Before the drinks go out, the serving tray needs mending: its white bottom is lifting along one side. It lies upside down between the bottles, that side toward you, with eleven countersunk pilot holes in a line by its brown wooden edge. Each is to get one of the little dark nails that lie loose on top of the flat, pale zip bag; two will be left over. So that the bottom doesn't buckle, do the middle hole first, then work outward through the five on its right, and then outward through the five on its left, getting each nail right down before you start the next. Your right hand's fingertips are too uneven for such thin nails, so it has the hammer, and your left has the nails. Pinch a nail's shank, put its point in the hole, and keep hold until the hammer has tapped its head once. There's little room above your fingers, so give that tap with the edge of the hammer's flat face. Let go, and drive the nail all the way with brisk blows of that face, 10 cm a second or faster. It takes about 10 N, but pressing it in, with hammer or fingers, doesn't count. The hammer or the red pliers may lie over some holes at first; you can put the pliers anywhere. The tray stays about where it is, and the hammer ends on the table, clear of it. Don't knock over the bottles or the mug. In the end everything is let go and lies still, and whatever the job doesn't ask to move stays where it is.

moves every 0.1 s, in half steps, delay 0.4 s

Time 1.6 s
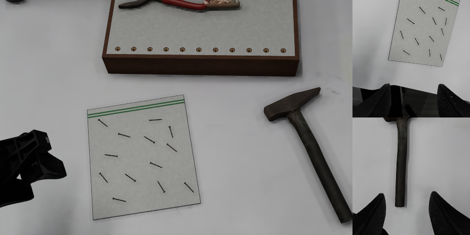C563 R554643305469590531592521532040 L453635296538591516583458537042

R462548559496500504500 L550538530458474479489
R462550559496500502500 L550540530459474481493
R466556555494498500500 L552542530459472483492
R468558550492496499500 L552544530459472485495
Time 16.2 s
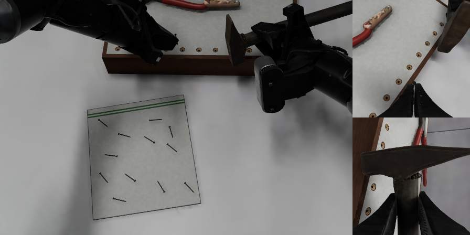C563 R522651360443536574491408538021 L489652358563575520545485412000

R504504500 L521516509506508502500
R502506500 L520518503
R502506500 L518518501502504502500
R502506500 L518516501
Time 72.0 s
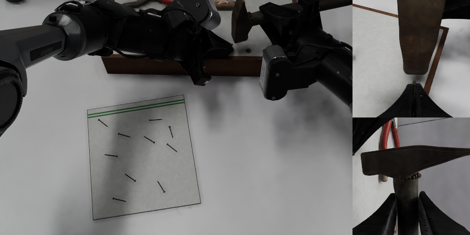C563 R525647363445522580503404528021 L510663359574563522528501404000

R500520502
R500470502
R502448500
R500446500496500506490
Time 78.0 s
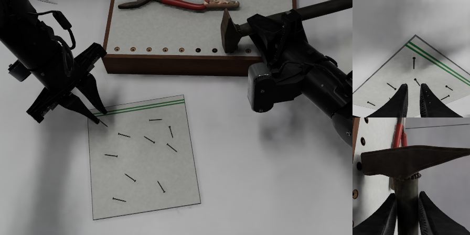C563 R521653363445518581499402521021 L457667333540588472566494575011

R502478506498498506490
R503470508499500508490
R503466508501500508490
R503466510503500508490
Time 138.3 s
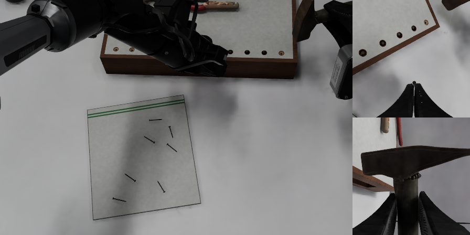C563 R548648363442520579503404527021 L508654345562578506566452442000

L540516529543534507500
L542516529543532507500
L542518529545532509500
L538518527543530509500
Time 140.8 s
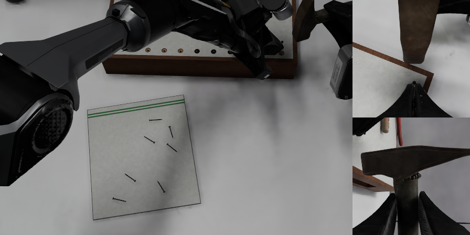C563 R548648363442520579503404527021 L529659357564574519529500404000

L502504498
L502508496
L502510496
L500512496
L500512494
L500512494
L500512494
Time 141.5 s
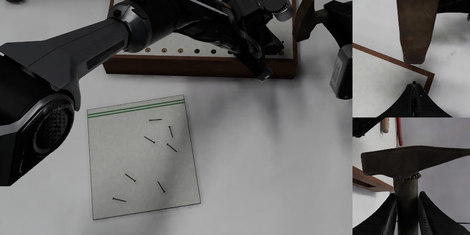C563 R548648363442520579503404527021 L529660357564574520528502404000

L500512494
R498498498 L498512494
R498496498 L498514494
R496494498 L500514494
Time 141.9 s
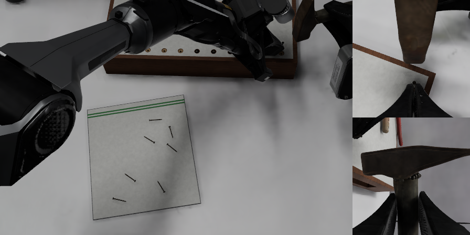C563 R548648363442520579503404527021 L529661357564574520528503404000

R494492496 L498516494
R492492495 L498514494
R490492495 L498512494
R487496493 L498512494
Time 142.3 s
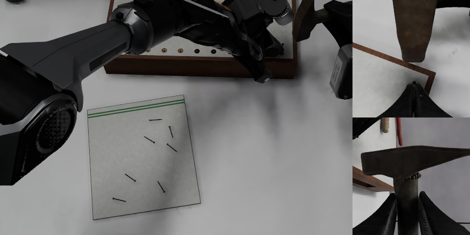C563 R548648363443520579503404527021 L529662357564574520528503404000

R487500491500502500490 L498512494
R487504489 L498510494
R489508489 L498510494
R491510491 L496512494
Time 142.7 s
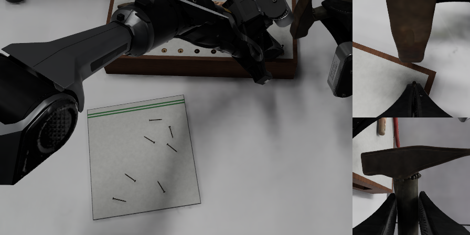C563 R547646363442519580503403526021 L529662357564574520528503404000

R493508492 L493512492
R495510492 L493512492
R497512492 L493512492
R497510492 L493510492
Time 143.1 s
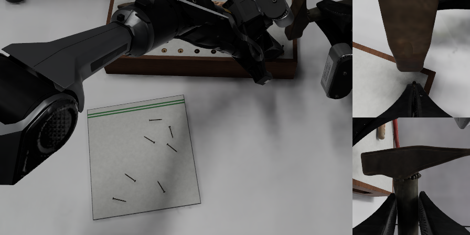C563 R545646362444519580504404526021 L529662357564574520528502404000

R497510492 L493512492
R497508492 L494510494
R497508492 L496510494
R497508492 L496508496
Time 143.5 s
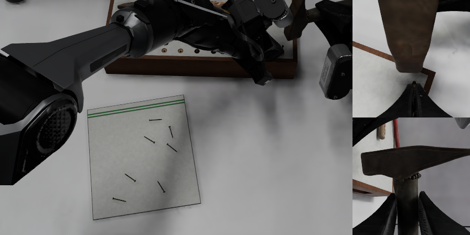C563 R545647362444519580504404526021 L529662357565573521529502404000

R498506494 L496508496
R498504496 L496508496
L496508496
L496508496
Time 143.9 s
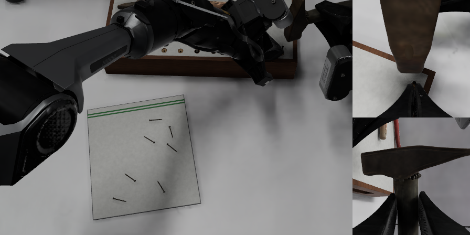C563 R545647362444520580504404526021 L529663357564573521529502404000

L496506496
L496506498
L498506498
L498506496
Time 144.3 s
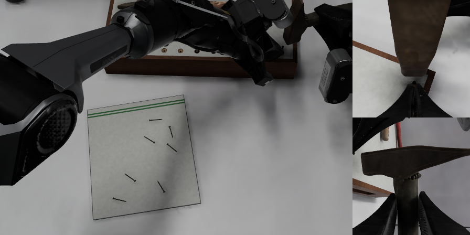C563 R545648361443519580504404526021 L529663357564573521529502404000

L498502496
L498502496
R496474498 L500502498
R490450497 L500502496
R492484499
R496528500
R500570500
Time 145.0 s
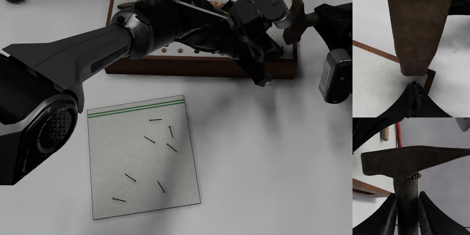C563 R544647361443519580504404526021 L529663357564574521529501404000

R502586502
R504528502
R502474500
R502450498494500494490
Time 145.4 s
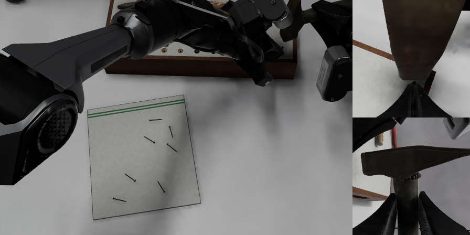C563 R543649361443519580504404526021 L529663357564574521529501404000

R500450498492498507490
R498460500491498519490
R498474500490498527490 L500502498500500500514
R500476502490500529490 L500502498500500500512
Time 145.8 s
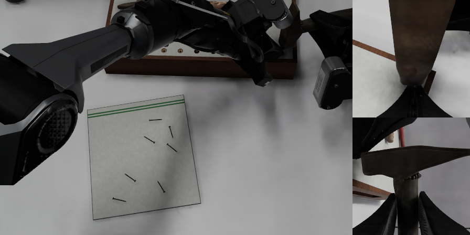C563 R543650361443518580505403525021 L529663357564574521529501404000

R500476504495500520490 L486488497500500500507
R502480506499500512490 L474476498
R500516504505500490490 L457462491504500506500
R496546502512500471490 L445450488507504510500
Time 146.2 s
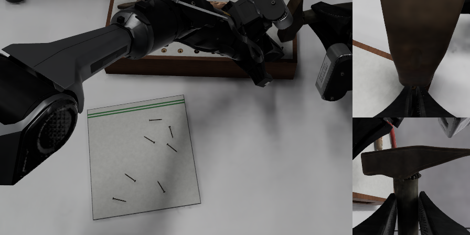C563 R542645360441517579514406531021 L529663356564574520529501404008

R492570499517500457490 L439444488511510519500
R490582495517500451490 L437440488516516523500
R496528498505500482490 L439446488516518529500
R506480504493500511490 L441450486516518531500
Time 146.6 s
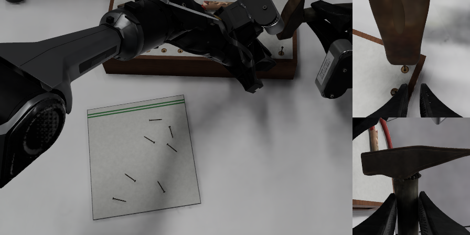C563 R542645360441516579517407531021 L524663352562577516527499404011

R516460503480500533490 L443458486516516533500
R518434505481500543490 L447462486516516533500
R508470505493500515490 L455466483517516535500
R498518504505500484490 L461468483519516535500
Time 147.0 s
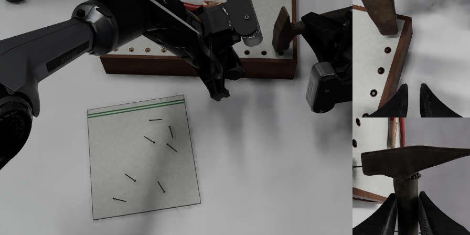C563 R540651360443518580503403524021 L510659346546588511513506401011

R494558500513500461490 L465470482518516533500
R490580497515500451490 L467472484518518533500
R498532500505502482490 L471474486516518533500
R508482505495502510490 L473476488516518533500
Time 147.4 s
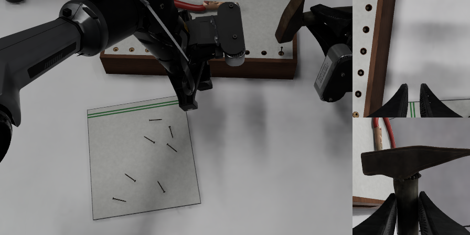C563 R542647360441516579515406530021 L498658341524597510499511401011

R516460505480500532490 L475480486516518531500
R520434505479500544490 L479482487518518531500
R510470503493500517490 L483484489518520531500
R498520504505500484490 L487486489518520531500
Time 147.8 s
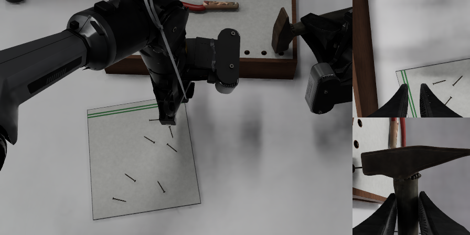C563 R540652360443518580502403523021 L490659337501599513485513402011

R492560501515500459490 L489488491516520531500
R490580497515500451490 L491492491516520529500
R498530500505500482490 L493500490514522529500
R508482503493500513490 L495508490514524531500
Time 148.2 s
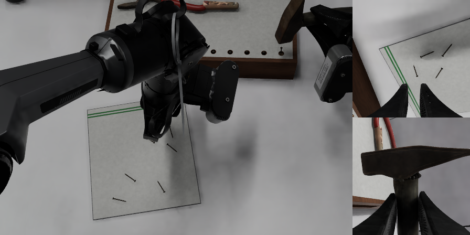C563 R542648360441516579515406530021 L483660333479596520471513405011

R516462503480500533490 L499512492512524531500
R518434505479500544490 L501512492512524531500
R508470505493500515490 L506516494510520525500
R498520504505500484490 L508518495507518520500
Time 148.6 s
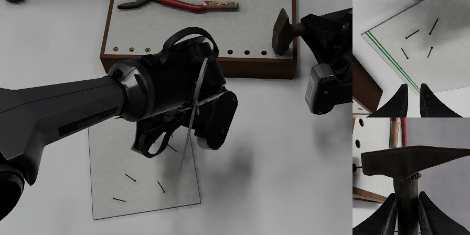C563 R540652360443518580501403522021 L479660330463589528459512410011

R494564500513500459490 L512520497503512510500
R490584497515500451490 L516520499500506504500
R498532500505502482490 L518512499
R508482503493502511490 L518504501
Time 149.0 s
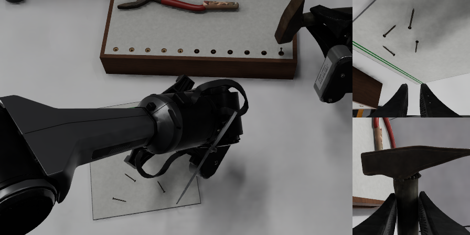C563 R542648360441516579515406530021 L475664328448576538445504417011

R516462503480500532490 L520496503501502492500
R520436505479500542490 L520494503501502492500
R510472503493500515490 L522494502501502492500
R498522502505500484490 L520494503501502492500
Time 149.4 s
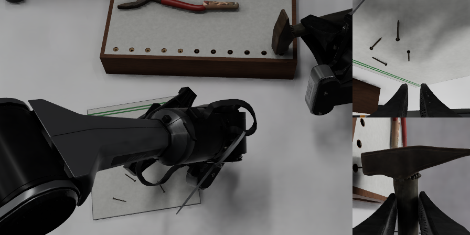C563 R540653360443517580503403523021 L475667327445574539443501418011

R494564500513500459490 L520496503501500492500
R488584495515500451490 L516496503502500494500
R496532500505500482490 L512498501
R508482503493500511490 L508500499
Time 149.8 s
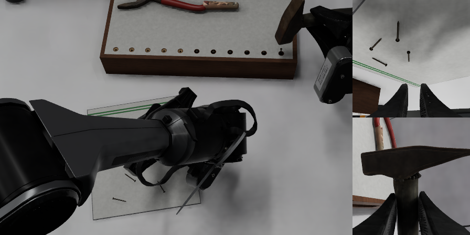C563 R542648360441516579515406530021 L475667327445574539443501418011

R516462503478500532490 L506500498
R518436505479500542490
R510472505493500515490
R500522504505500484490
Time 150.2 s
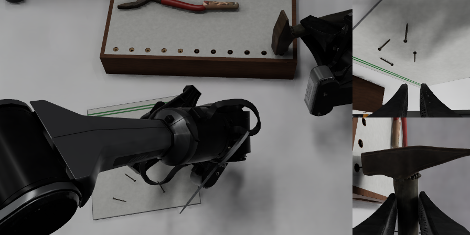C563 R540653360443517580503403523021 L477667328447574540442503418011

R494560498513500461490
R492574497513500457490
R492558497510500467490
R498524498501500484490
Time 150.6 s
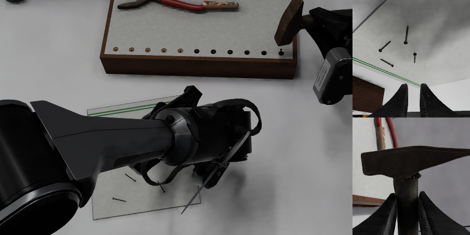C563 R542649360441516579514406530021 L477667328447575540443503418011

R504514500490500495490
R508508501486502503490
R508502503486500503490
R506494504488500505490
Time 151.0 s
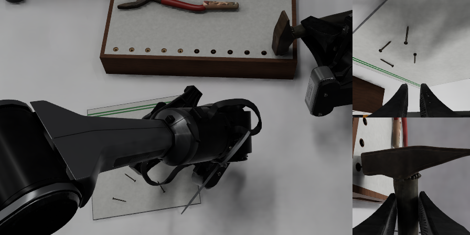C563 R540653361443516581500402520021 L477667328447575540443503418011

R506488506492500505490
R507482508494500504490
R507476510498500504490
R507472512498500506490
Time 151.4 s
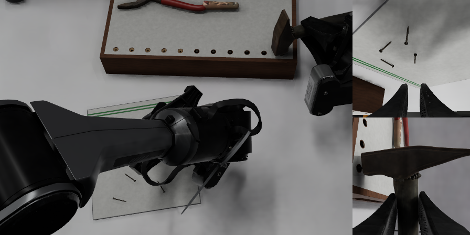C563 R540654360443519580503403525021 L477667328447575540443503418011

R507474512
R507478512
R507484510
R507488510
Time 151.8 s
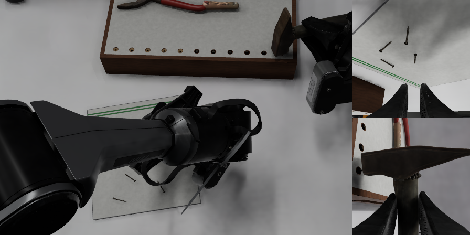C563 R540652360442520579506404528021 L477667328447575540443503418011

R507488510
R507488510
R505488508
R502492504
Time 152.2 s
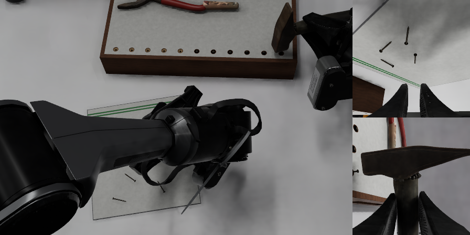C563 R540651360441519579507404529021 L477667328447575540443503418011

hold
hold
hold
hold
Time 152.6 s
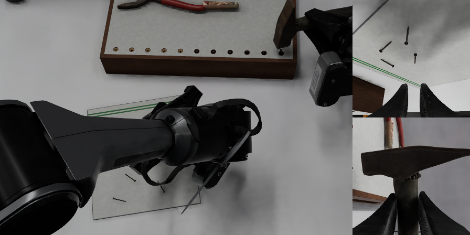C563 R541650361442519579507404528021 L477667328447575540443503418011

R506486498495500516490 L500508500
R512472495490500533490 L500514500498500502500
R506504494497500512490 L500520500496500504500
R495540492507500487490 L500524500494500506500
R490568479513500463490 L498528498494502506500
R489588463515500455490 L496528496494502506500
